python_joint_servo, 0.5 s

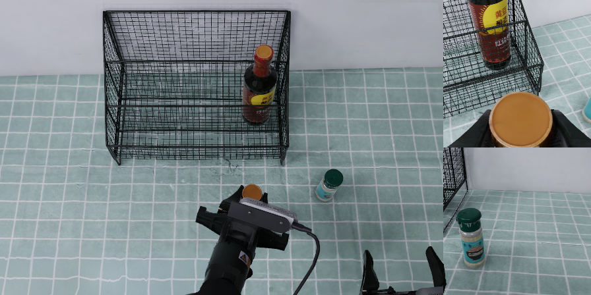R joints -2 -1 4 0 15 -3, 184 -292 164, 97 1 -25, 3 -100 5, 100. L joints -72 93 -62 75 45 -101, 276 -43 224, 82 -27 -50, -33 -94 -3, 33. Camera 36 12 1033, 38 -1 -93, -2 -100 0
right.servo_j([-0.034, -0.021, 0.061, -0.007, 0.267, -0.051])
right.gripper.move(0.100)
left.servo_j([-1.253, 1.623, -1.083, 1.302, 0.788, -1.754])
left.gripper.move(0.033)

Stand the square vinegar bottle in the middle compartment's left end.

left.servo_j([-1.074, 1.414, -1.172, 0.830, 0.481, -0.989])
left.gripper.move(0.000)
